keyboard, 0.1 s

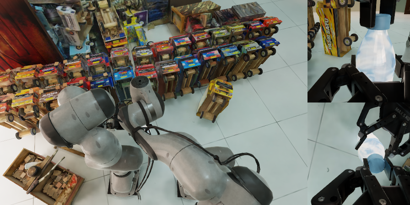R -51 882 386, 0 100 0, -60 0 80, 31. L -47 953 386, 100 8 5, 5 1 -100, 60. Camera 1142, 0 88 48, 100 0 0

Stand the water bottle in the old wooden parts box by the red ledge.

R> a1 r2 z19 L> x39
